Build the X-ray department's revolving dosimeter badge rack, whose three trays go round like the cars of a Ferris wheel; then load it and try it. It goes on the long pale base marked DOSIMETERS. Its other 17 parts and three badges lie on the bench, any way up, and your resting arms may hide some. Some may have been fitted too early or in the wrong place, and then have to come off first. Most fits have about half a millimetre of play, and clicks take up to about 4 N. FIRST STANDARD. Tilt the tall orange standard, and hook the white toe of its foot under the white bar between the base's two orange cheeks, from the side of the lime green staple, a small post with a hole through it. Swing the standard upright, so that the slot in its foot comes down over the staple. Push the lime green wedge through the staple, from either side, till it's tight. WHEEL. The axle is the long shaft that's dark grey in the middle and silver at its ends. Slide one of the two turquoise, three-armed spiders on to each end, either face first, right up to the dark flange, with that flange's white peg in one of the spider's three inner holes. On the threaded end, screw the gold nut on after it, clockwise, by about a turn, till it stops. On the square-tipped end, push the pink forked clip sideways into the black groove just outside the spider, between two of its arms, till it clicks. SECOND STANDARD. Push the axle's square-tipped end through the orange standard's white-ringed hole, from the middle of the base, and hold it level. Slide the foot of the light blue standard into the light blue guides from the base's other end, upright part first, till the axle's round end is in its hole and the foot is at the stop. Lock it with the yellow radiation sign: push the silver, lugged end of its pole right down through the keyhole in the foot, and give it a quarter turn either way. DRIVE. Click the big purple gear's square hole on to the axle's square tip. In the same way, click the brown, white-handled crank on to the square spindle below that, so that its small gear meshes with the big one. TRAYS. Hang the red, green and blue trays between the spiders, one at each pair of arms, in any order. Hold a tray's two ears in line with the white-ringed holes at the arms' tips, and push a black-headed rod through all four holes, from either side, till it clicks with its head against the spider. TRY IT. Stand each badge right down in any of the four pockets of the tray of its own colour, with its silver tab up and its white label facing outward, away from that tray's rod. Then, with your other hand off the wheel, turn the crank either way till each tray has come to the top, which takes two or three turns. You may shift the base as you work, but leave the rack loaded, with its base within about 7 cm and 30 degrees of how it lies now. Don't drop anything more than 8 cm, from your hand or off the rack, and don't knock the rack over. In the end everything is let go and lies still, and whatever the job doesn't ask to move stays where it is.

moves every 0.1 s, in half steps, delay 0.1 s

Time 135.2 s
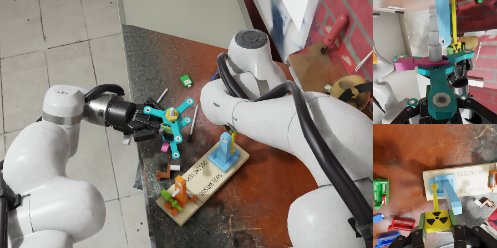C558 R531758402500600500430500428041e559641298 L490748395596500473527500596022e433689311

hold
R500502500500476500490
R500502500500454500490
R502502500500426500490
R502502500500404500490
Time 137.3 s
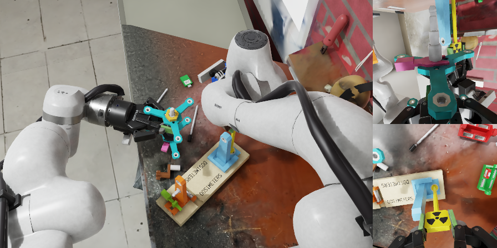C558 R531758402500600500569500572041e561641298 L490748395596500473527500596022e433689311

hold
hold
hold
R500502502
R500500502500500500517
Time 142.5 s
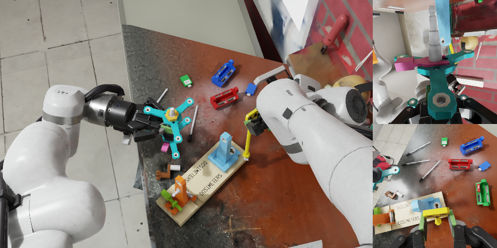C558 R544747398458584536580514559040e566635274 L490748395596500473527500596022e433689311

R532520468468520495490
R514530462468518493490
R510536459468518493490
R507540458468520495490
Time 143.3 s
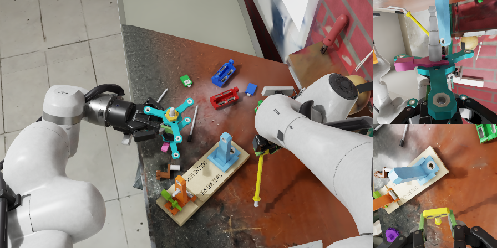C558 R548761380470595503593528523040e566636278 L490748395596500473527500596022e433689311

R508538459468518495490
R506536460468518495490
R506538460468520495490
R506538460468520495490
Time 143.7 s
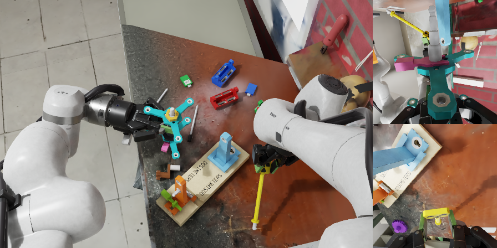C558 R550770370473595484596528502040e567637284 L490748395596500473527500596022e433689311

R506538460468518495490
R506536462469518497490
R506536462469518497490
R500538463469518497490
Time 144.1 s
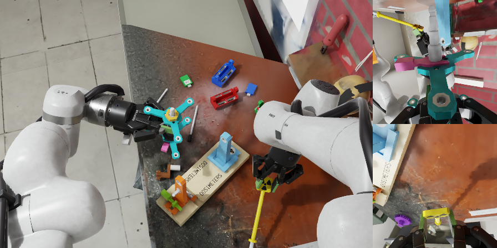C558 R551778361472590466596523482040e568639293 L490748395596500473527500596022e433689311

R494536464468518495490
R478532472468520495490
R469528478468520495490
R455526483469518497490
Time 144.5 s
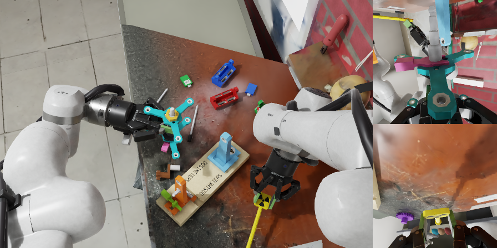C558 R547785353470581449593512464040e570644304 L490748395596500473527500596022e433689311

R452526486469518499490
R468516495482512500490
R475514499487510499490
R478514494487510499490
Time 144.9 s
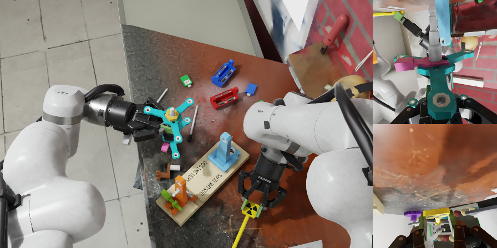C558 R540789350466573440589503454040e570649313 L490748395596500473527500596022e433689311

R474520491486508501490
R479520498490506500490
R491512504496504501490
R495510505
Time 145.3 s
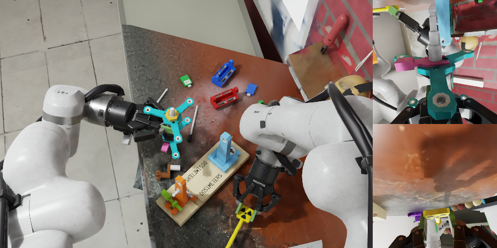C558 R537792348464568436587499450040e570652317 L490748395596500473527500596022e433689311

R497516505
R497518505
R497516505
R497514505
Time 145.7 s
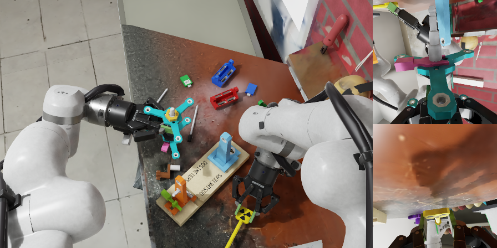C558 R537795348464568436587499450040e570654319 L490748395596500473527500596022e433689311

R497510505
R497504505
R497500505
R497500505
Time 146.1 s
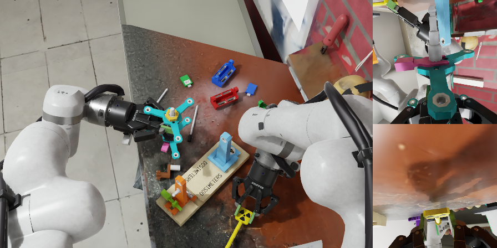C558 R537796348464568436587499450040e570654320 L490748395596500473527500596022e433689311

R497500505
R497500505
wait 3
R500506500
R500512500498500498490
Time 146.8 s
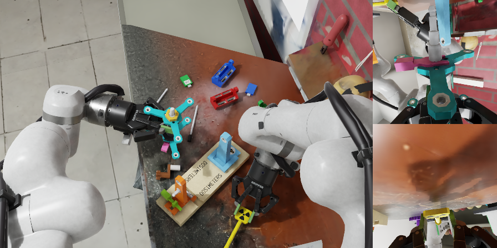C558 R536796349464568437587500450040e570655320 L490748395596500473527500596022e433689311

R500514500
R498514500
R500512500
R502512498502500498490
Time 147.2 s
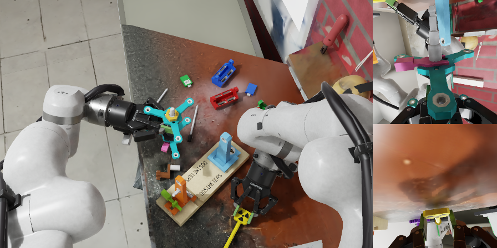C558 R536799349464568436587499450040e569656322 L490748395596500473527500596022e433689311

R502508500
hold
hold
hold
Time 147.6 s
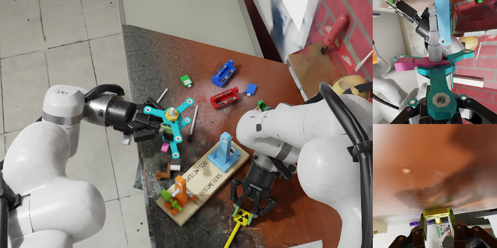C558 R536800349464568436586499450040e569657322 L490748395596500473527500596022e434689311

R500500500 L503500497495502505490
L505502495490502512490
R500500500500500500514 L511500494484504522490
R500500500500500500514 L514500491479504527490
R500500500500500500514 L516502488477504527490
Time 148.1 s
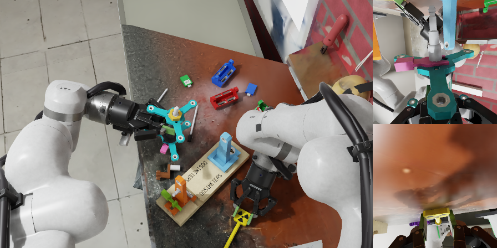C558 R536800349464568436586499450045e569657322 L492748394595509470529515595022e436686311

R500500500500500500508 L514504489478502529490
R510484516 L514504487480500531490
R517468531 L515500486480500531490
R521448542 L515502486480500531490
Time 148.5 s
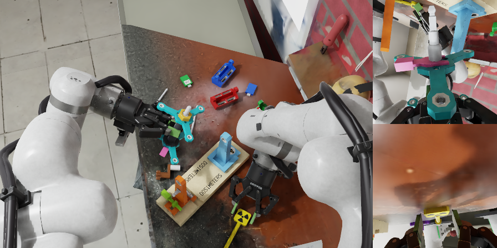C558 R538798352464569437586499450054e570656322 L495748391591524466524536590022e441680309

R520446543 L514506489480500531490
R511444541 L512504489482498529490
R507442540500502500500 L512500489485496524490
R503446534 L508502490488496521490
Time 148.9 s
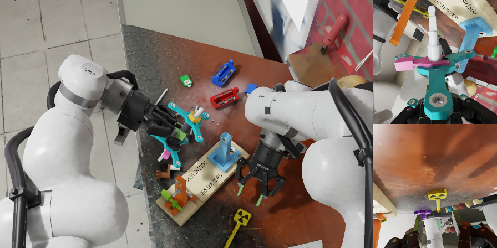C558 R540786361464569437586499449054e571654319 L498749389585537462515552584022e446675307

R503446534500502500500 L507504492490498521490
R502446536500502498500 L508502492490498521490
R503440540502502498500 L511502494490496521490
R501458524 L505500495495496513490
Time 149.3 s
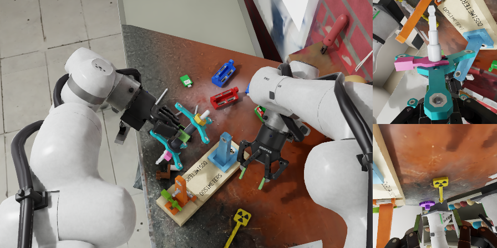C558 R541774369464570439585498448054e571652317 L499749388579546460505560580022e449671306

R501460524502502500500 L505502493495496513490
R502456530 L504504491492494518490
R501436543503504497500 L510502492493494522490
R500454527 L511498494495496515490
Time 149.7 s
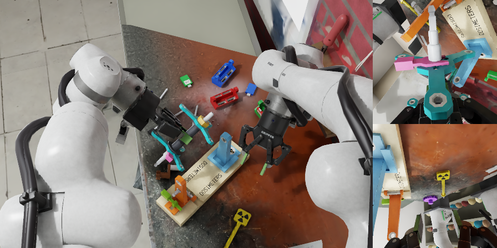C558 R541764376463572441584498446054e571651316 L501749386575553460495564577022e452668304

R501462524 L507502492495496513490
R501456531502502498500 L505504493494494518490
R502438547503504497500 L510502492494492522490
R500456529 L509498494497494515490
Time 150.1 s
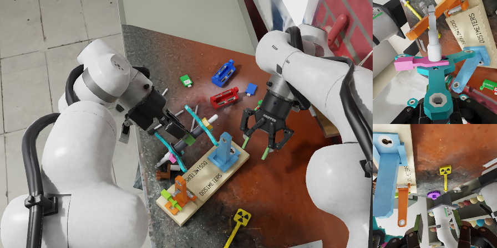C558 R541754382463574443583498444054e571651315 L503749385569560460484566573022e455665301

R494478536502504498500 L505502493497494515490
R485486554505506497500 L503506493494492518490
R479476572507506496500 L514500489495490524490
R487484542 L510500492499494515490
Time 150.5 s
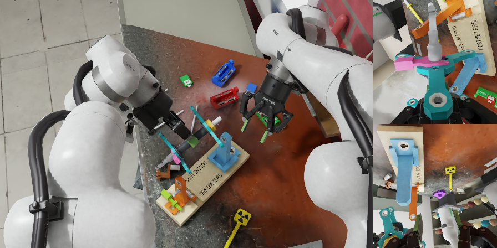C558 R539749392464577448581498441054e570653318 L505750383563567461472566569022e458662299

R484506538502504500500 L505502493499494513490
R476524550503506497500 L503504493497490515490
R466526569505506497500 L510502492498488521490
R475516544 L510498490499492515490
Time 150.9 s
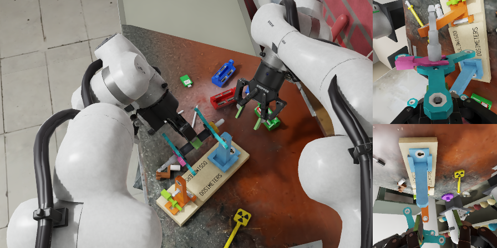C558 R535752402463579451579498438054e569656322 L506750382558573464461564566022e461659296

R486534513505504497500 L504500491499492515490
R488556492507506494500 L503504493498490517490
R479576488509508494500 L512500489499488523490
R484550493505504497500 L510498492499492515490
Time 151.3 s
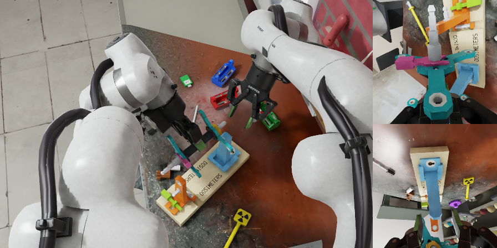C558 R532762403464582455576498436054e568658324 L508750380551579466449559562022e463656292

R492538493506506499500 L503502495501492512490
R494536489506506499500 L499504496500492510490
R488550482505506497500 L507502492501492512490
R487540486 L508500492500492510490
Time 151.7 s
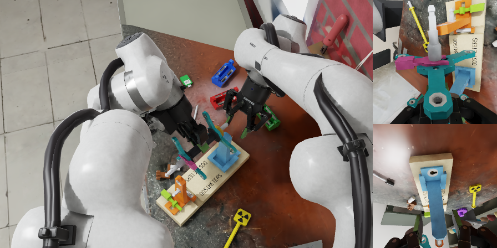C558 R530771401465584459574499433054e566657323 L509750379546583468441555559022e465653289

R492526493504504499500 L501502496500494508490
R497516497 L500500498501496506490
R497516495 L500500498
R493514495502500500500 L502500498501498504490
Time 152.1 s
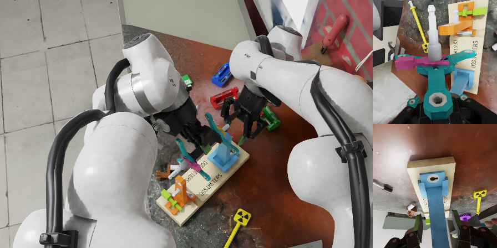C558 R529775400465585461573499432054e565657323 L510750379544585470437553557022e466652287

R493516497 L502500498501496504490
R495518495502502500500 L502500500501496506490
R497516495 L501500496
R497516497502504500500 L501500496501498504490
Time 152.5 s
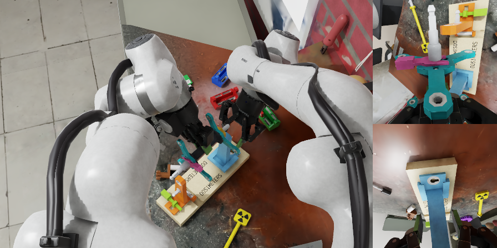C558 R529778399465586463572499431054e565657323 L510750378542586470434551556022e467652287

R495510497
R496506499
hold
hold
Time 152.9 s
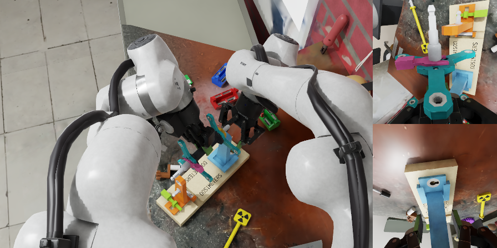C558 R528779399465586464571499430054e565657323 L510750378541586471433550555022e467651286

hold
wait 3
R492514493
R489524488
R490522490
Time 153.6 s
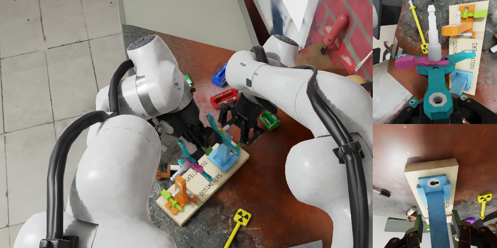C558 R527781398465586463571499430054e564657323 L510750378541586471433550555022e467651286

R493516495
R495512495
R492516493
R492516493
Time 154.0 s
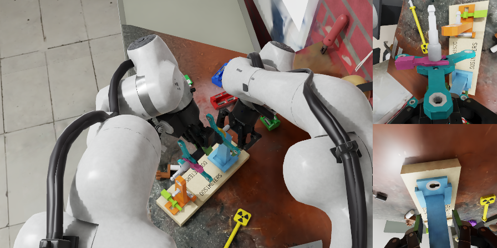C558 R526785396465586464571499430054e564658323 L510750378541586471433550555022e467651286

R493512495
R493512495
R493514497
R496510499
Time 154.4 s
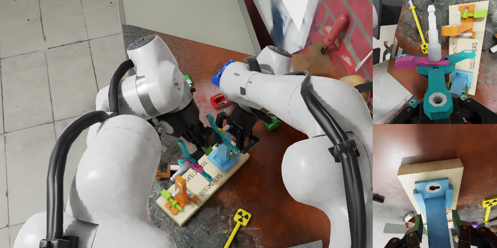C558 R525787395465586464571499430054e563658324 L510750378541586471433550555022e467651286

hold
R500500500500500500460
R500498500500500500460
R500498500500500500460
